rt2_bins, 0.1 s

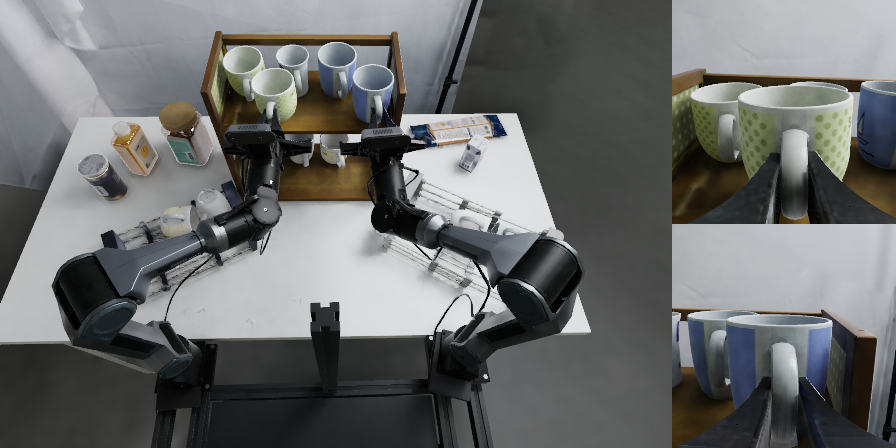R 394 -121 348, 99 6 13, 6 -100 1, 12. L 386 88 355, 100 -4 4, -4 -100 4, 12. Camera -162 -22 900, 49 -2 -87, -2 -100 0

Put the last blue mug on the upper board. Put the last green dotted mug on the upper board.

0 129 128 125 129 128 127 255 132 127 126 130 127 130 255
